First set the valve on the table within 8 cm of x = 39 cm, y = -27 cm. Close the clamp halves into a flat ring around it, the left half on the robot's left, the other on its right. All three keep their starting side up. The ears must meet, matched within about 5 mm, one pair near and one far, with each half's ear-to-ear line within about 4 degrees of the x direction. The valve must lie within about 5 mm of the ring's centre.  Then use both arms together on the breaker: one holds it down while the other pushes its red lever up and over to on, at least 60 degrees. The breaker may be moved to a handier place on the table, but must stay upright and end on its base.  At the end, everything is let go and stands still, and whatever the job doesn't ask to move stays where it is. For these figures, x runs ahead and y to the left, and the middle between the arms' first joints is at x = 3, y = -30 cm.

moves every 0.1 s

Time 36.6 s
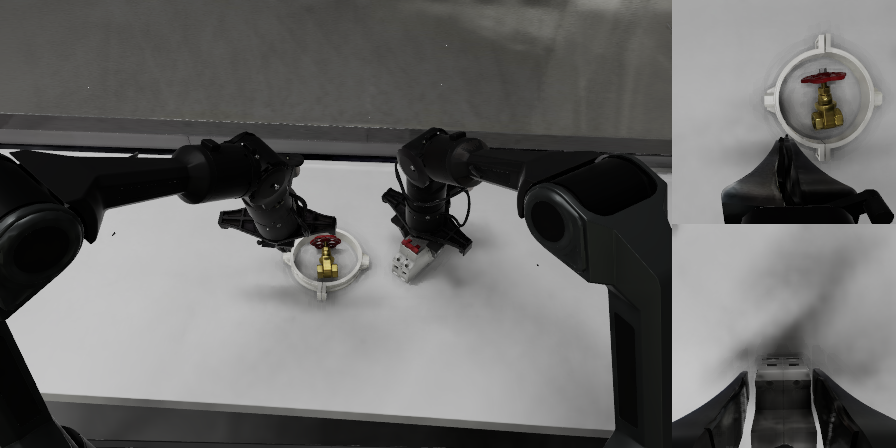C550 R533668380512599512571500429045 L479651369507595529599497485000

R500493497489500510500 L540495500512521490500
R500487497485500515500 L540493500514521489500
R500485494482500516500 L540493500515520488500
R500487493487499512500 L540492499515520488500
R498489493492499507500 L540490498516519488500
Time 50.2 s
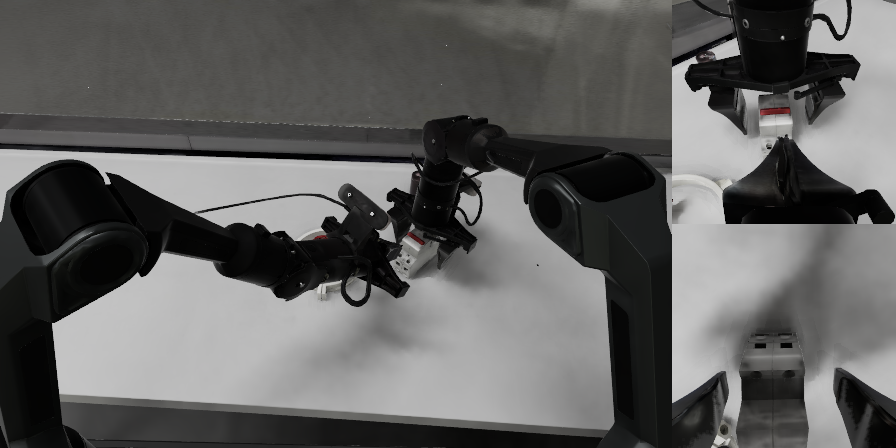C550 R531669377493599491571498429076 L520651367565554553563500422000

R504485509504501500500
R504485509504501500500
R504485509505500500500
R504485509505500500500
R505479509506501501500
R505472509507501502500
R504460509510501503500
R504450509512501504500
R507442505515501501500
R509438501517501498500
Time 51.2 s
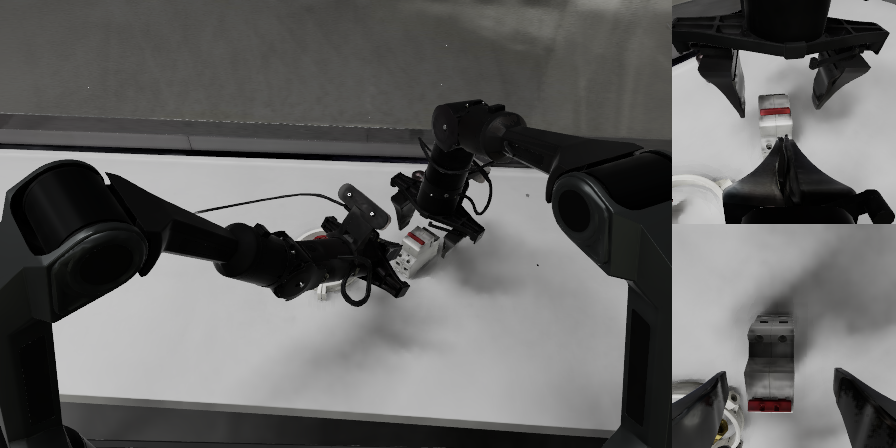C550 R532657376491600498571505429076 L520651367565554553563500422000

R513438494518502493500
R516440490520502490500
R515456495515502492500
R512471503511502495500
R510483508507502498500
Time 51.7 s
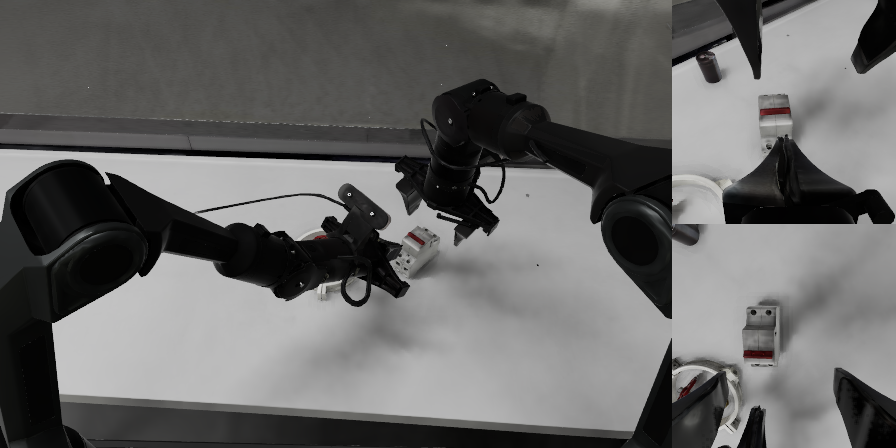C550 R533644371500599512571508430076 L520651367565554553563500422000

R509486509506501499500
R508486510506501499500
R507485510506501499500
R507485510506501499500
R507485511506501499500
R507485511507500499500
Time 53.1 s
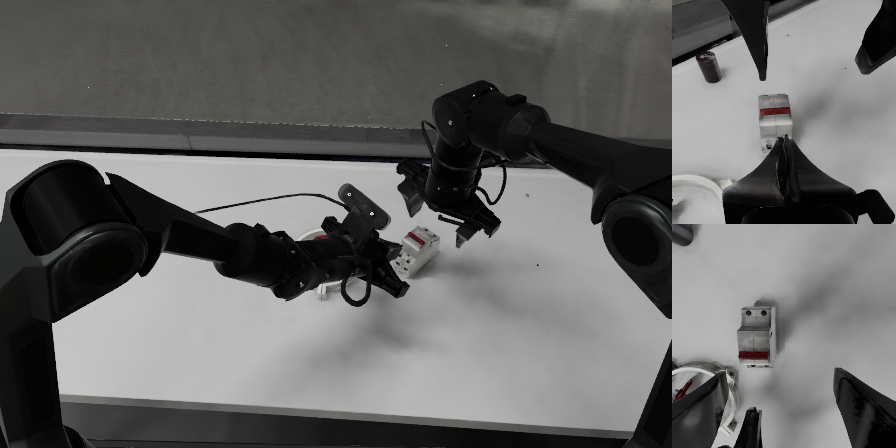C550 R534644370501599511570507429076 L520651367565554553563500422000

R507485511506500499500
R507485512507500500500
R506485512507500500500
R506485512507500500500
R506485511507500500500
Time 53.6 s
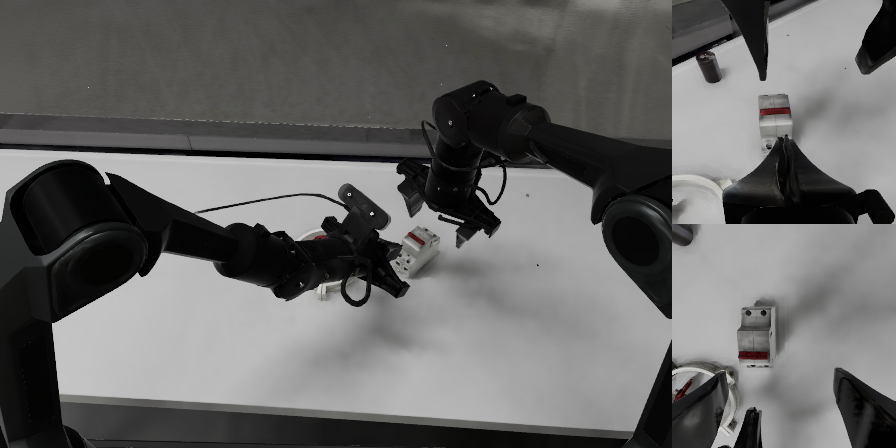C550 R534644370501599511570507429076 L520651367565554553563500422000

R506485511507500499500
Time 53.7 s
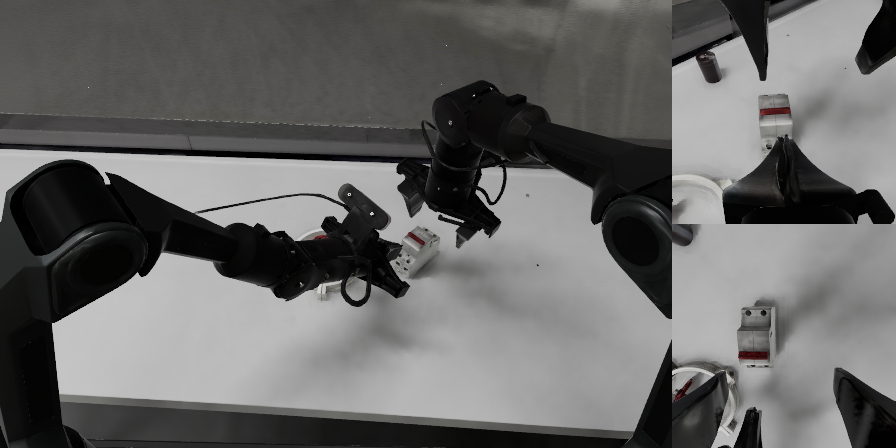C550 R534644370501599511570507429076 L520651367565554553563500422000

done
